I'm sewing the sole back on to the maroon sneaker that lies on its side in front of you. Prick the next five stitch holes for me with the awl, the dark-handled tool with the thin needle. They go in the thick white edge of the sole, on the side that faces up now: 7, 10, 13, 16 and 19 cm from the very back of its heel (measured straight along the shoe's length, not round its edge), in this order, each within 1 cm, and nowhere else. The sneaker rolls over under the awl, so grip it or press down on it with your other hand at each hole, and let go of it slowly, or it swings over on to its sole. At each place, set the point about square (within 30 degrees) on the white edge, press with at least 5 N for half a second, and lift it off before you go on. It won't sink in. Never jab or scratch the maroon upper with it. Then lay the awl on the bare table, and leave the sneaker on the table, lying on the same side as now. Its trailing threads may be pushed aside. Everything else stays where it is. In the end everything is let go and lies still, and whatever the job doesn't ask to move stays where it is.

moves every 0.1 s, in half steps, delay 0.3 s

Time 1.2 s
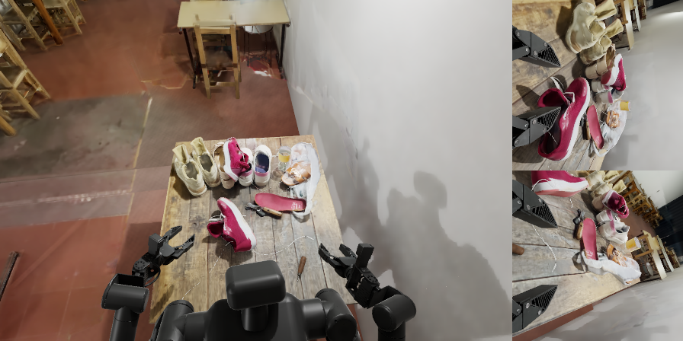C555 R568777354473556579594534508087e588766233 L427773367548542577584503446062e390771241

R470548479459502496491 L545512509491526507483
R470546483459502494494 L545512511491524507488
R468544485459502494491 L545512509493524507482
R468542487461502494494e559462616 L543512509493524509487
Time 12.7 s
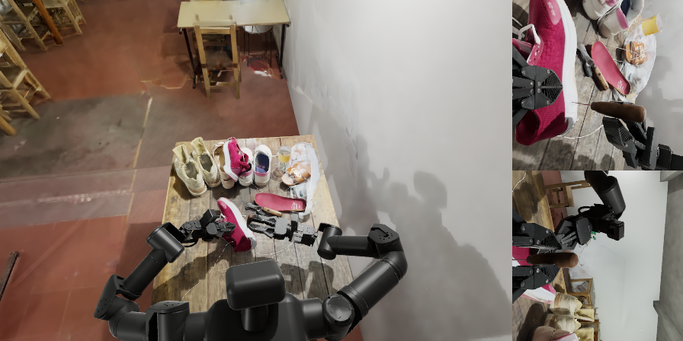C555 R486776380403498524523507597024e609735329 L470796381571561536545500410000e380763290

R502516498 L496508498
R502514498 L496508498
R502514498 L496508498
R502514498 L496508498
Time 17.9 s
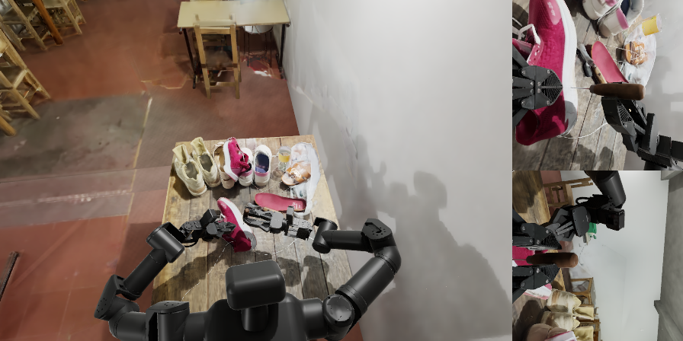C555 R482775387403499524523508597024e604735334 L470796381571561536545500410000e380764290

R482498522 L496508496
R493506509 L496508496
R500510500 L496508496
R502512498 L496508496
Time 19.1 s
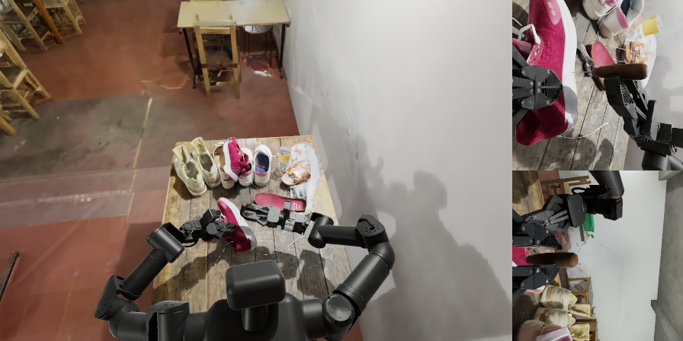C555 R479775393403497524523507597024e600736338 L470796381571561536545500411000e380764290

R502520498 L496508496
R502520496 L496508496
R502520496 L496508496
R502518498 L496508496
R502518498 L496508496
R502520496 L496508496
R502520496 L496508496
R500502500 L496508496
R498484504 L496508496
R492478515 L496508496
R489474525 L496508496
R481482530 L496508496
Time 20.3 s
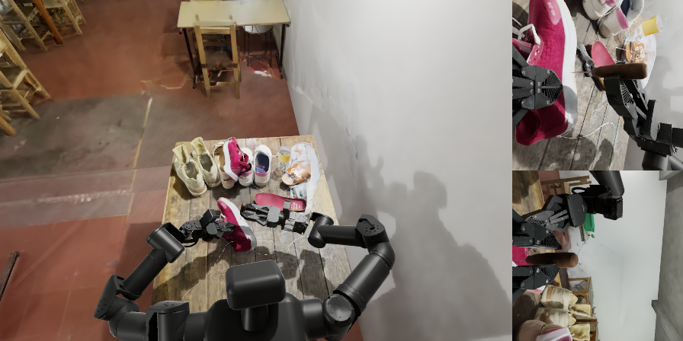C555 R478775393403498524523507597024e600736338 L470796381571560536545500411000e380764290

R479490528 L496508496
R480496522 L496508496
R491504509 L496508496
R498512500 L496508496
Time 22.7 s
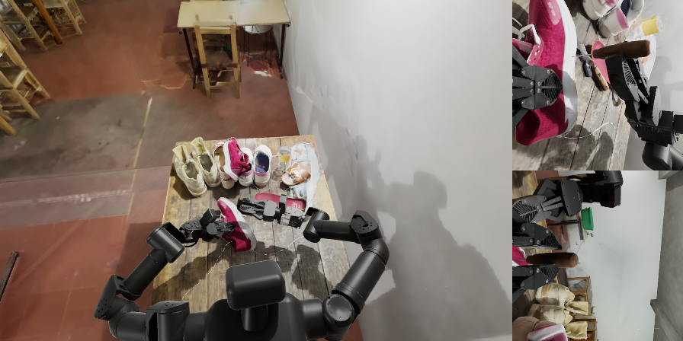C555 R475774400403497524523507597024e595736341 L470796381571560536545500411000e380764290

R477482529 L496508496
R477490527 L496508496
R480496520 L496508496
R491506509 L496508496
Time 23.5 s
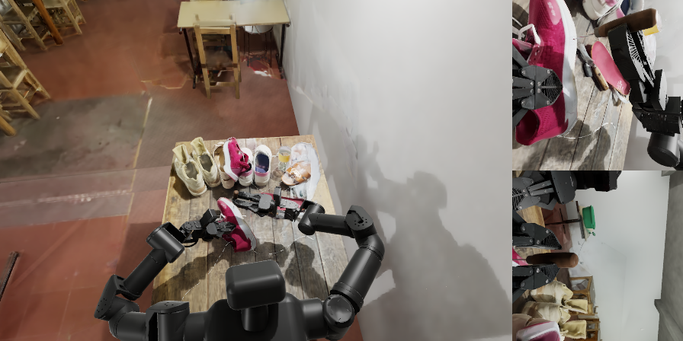C555 R470772406403499524524508597024e591735345 L470796381571560536545500411000e380764290

R501514494 L496508496
R503520494 L496508496
R503522494 L496508496
R501520494 L496508496
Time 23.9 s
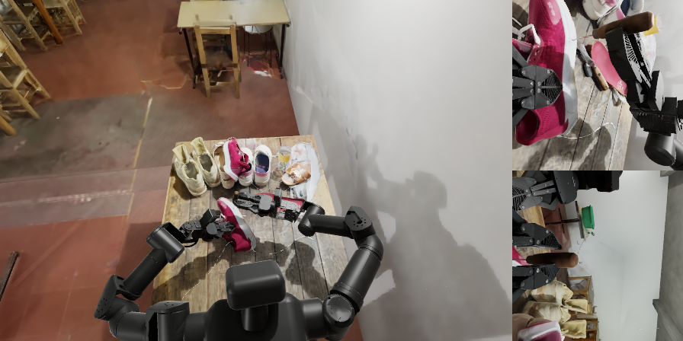C555 R470772406403498524524507597024e590736345 L470796381571560536545500411000e380764290

R501520494 L496508496
R501520494 L496508496
R501520494 L496508496
R501520494 L496508496
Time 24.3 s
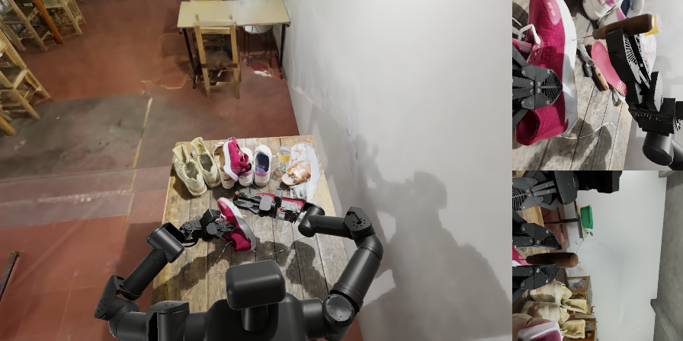C555 R470772406403497524524507597024e591736344 L470796381571560536545500411000e380764290

R501520494 L496508496
R501520494 L496508496
R501520494 L496508496
R501520494 L496508496
R501520494 L496508496
R502502498 L496508496
R504486502 L496508496
R514468500 L496508496
R524452499 L496508496
R547462489495506494490 L496508498
R564482477487510487490 L496506498
R571490472484512486490 L496506498
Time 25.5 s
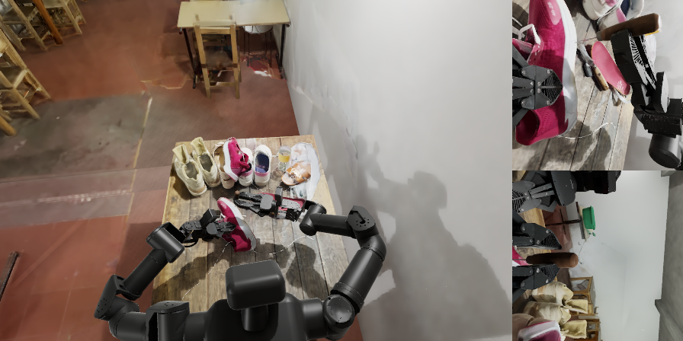C555 R472770405403499523523508597024e594733343 L470796381571560536545500411000e380764290

R542486483493506493490 L498506498
R540492482491506491490 L498506498
R553502470484510486490 L498504498
R565496469484512486490 L498504500
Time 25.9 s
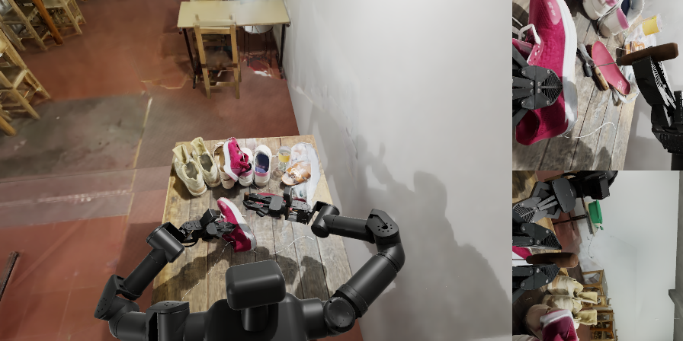C555 R483767401405509529530514594024e605725334 L470796381571561535545500410000e380764290

R558502463484510486490 L498502500
R554512460484512486490
R546512461487512487490 L500502500
R542516459484510486490 L500500500
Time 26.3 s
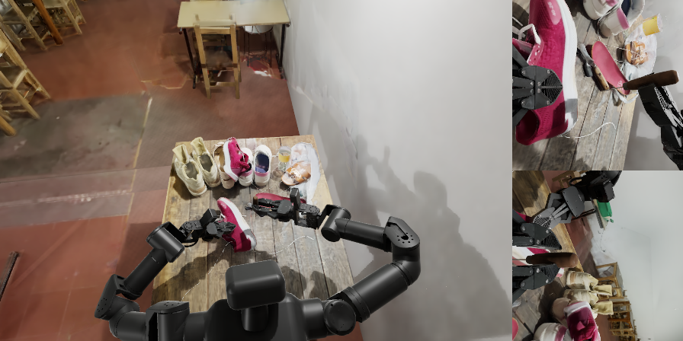C555 R494769395408523533538521590024e614721324 L470796381571561535545500411000e380764291

R543522455482512484490
R536518462487510487490 L500500500
R534518462487510487490 L500498500
R540524457482512484490 L500496500
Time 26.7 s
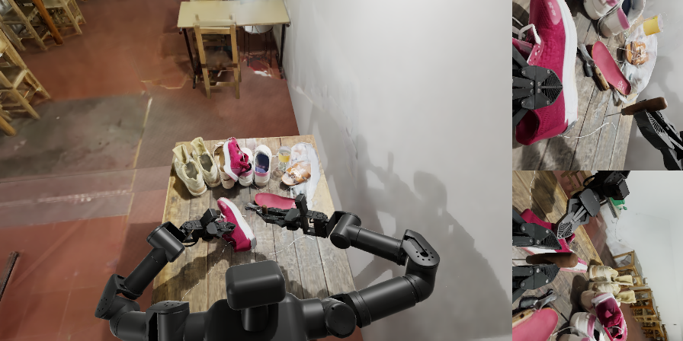C555 R504775387415538536548526584024e621720312 L470796381571561535545500411000e380764291

R533514466487510487490
R533514466486512485490 L500492502
R538524460482514482490 L500488502
R527514469487508487490 L502488502
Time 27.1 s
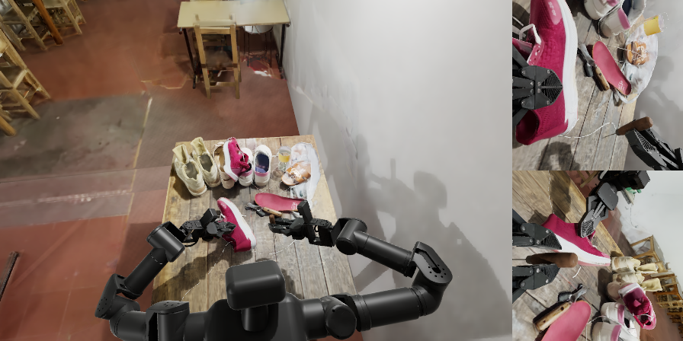C555 R512781378423552537557531576024e624722303 L470796381571562535545499411000e380764291

R529514471486510485490 L493470495507502491500
R538524462482514480490 L483450490512502481500
R523514471489508487490 L481468492507500487500
R523512475487508487490 L474482487507498487500
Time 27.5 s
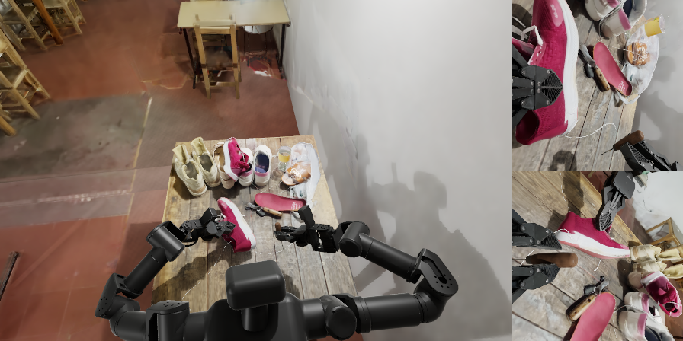C555 R519786371433565536567532567024e626723298 L470795381571561535545499411000e380763291

R536524464480514482490 L468478479510500479500
R540526459478516478490 L455488475510500477522
R538526460475516477490 L453496477510500479522
R534528462475514477490 L455498479505498487540
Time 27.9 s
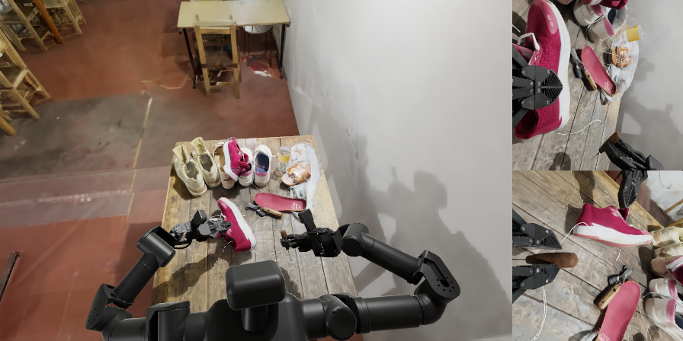C555 R526791363445577532576531557024e626723297 L466787379578549539545501411000e376761281

R532528464475514477490 L458498480500498496528
R529532467475516477490 L464492482500500500540
R525536471475516477490 L466494484500500500528
R521540476473516477490 L472494485500500500540
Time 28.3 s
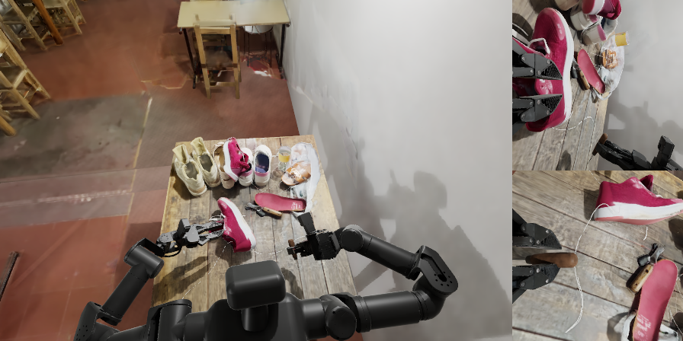C555 R534797355463590522587526542024e625721301 L457786375583537542545500411031e373757268

R520540480473516477490 L474494487500500500528
R514540484475516477490 L477492488500500500540
R513540487475516477490 L479492490500500500528
R509538489473514477490 L483494494500500500519
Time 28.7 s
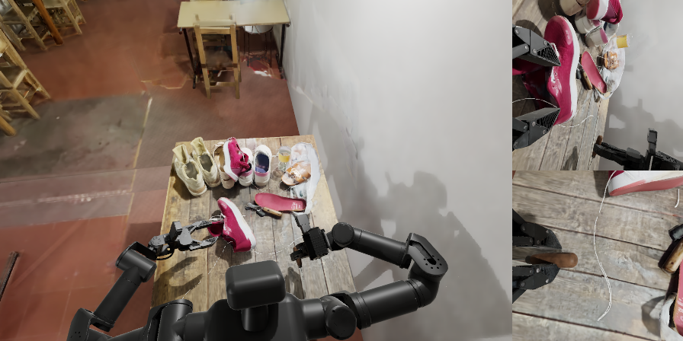C555 R539804349481598508595516527024e621718311 L451785372583537542545500411074e371752264

R507536493473514475490 L485494494502500500507
R506532497486508485490 L489494495
R504528498 L494494497
R504518496 L498494498
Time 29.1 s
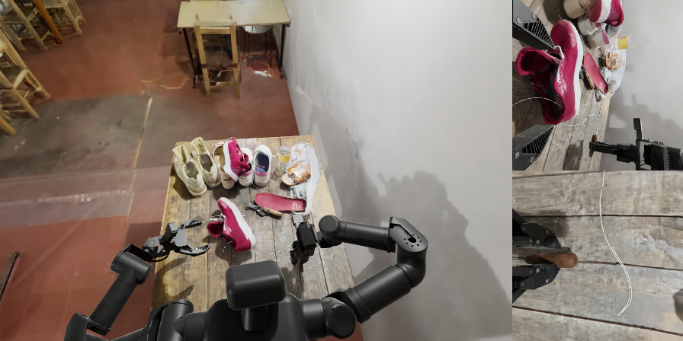C555 R541812347498599490599504514024e614716324 L447784370583538542545500411108e371751261

R502514498 L500494500
R502514500 L502496500
R502514500 L502496500
R502512500 L502496500
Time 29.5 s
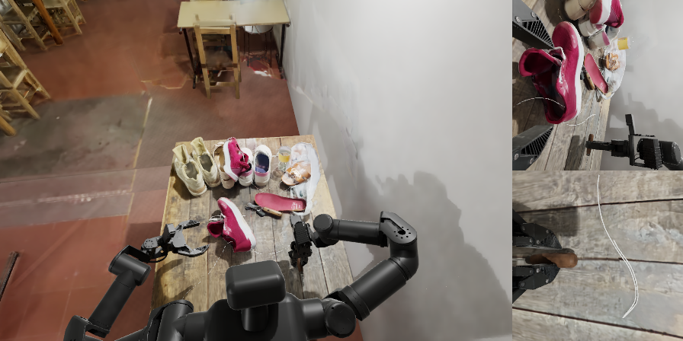C555 R542816346501599487599500512024e610716329 L446784369583538542545500411109e371751259

R502512500 L500496500
R500510500
R500508500
R500508500
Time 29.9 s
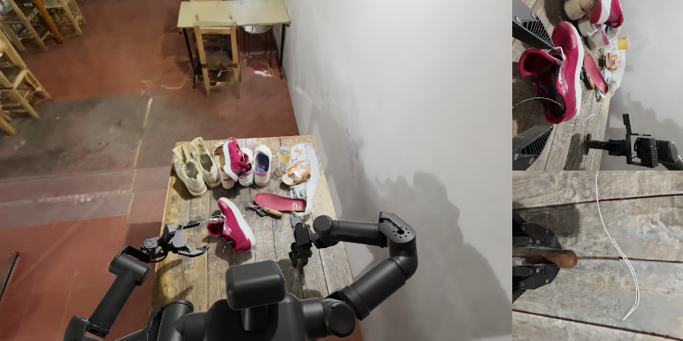C555 R542819346501599487599500512024e610717329 L446784369583538542545500411109e371751259

R500504500
hold
hold
hold
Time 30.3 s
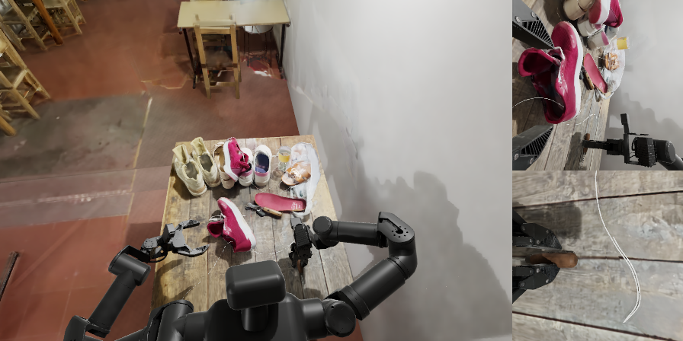C555 R542820346501599487599500512024e610718330 L446783369583537542545500411109e371751259

R500502502500502500514
R500502500500502500514
R500494500500500500530
R500482500500500500523
R500446504500500500540
R499416508500500500533
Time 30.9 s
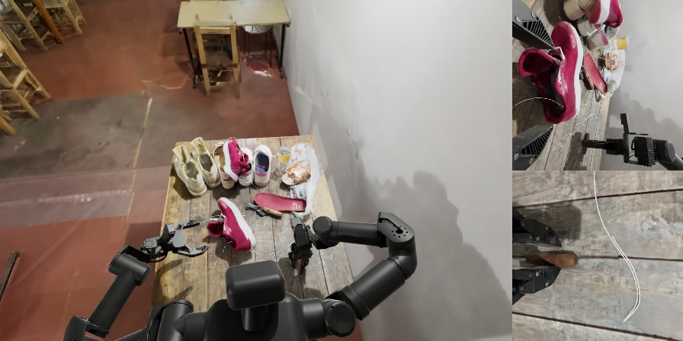C555 R543821346501599487599500511035e610717329 L446783369583537542545500411109e371751259

R498404520504500502540
R501402526504500502536
R500440520502500502526
R500480514504500502514
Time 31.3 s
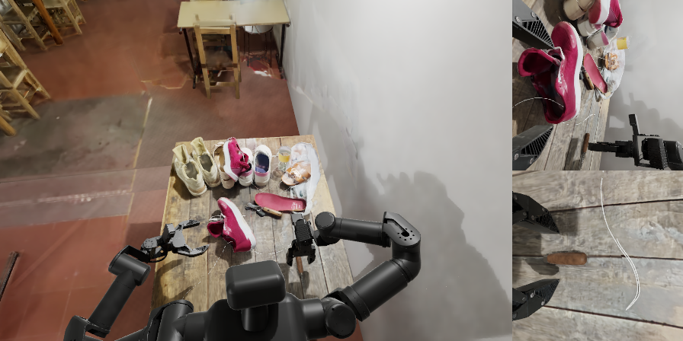C555 R543809346502599485599499511077e611714327 L446783369583537542545500411109e371751259

R500498502500500500505
hold
hold
hold
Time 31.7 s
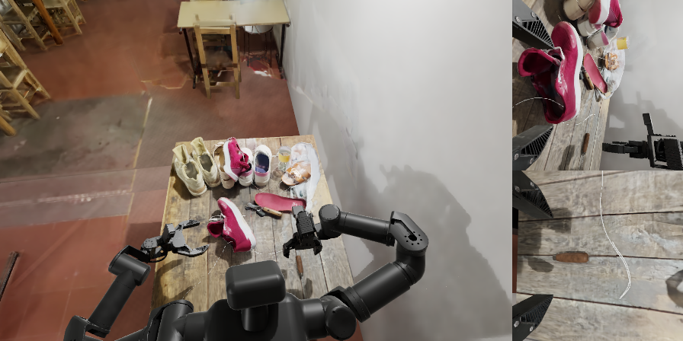C555 R543799348502599486599500511108e612711325 L446783369583537542545500411109e371751259

hold
hold
hold
hold
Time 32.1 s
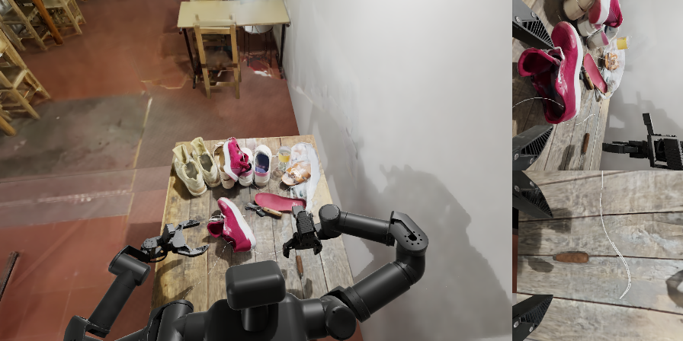C555 R543799348502599486599500511109e612711325 L446783369583537542545500411109e371751259

hold
hold
hold
hold
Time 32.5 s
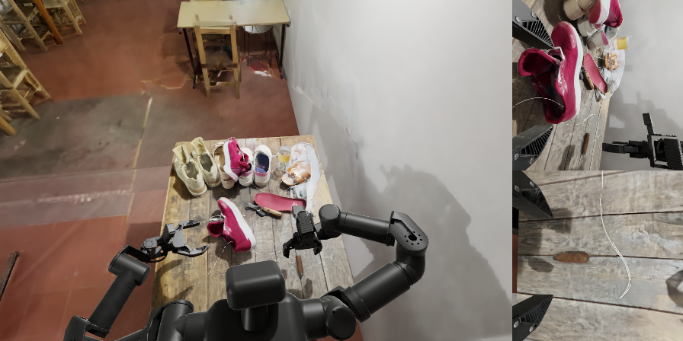C555 R543799348502599486599500511109e612711325 L446783369583537542545500411109e371751259

hold
hold
hold
hold
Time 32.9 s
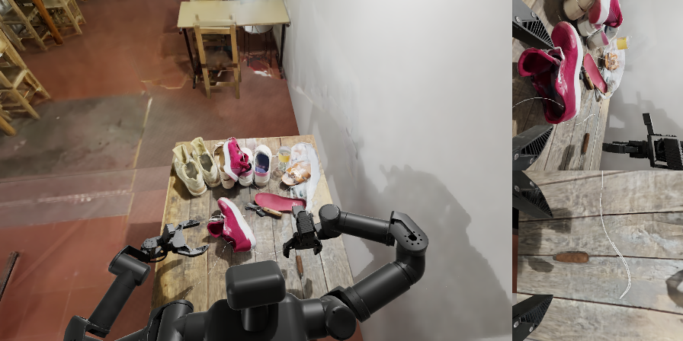C555 R543799348502599486599500511109e612711325 L446783369583537542545500411109e371751259

done
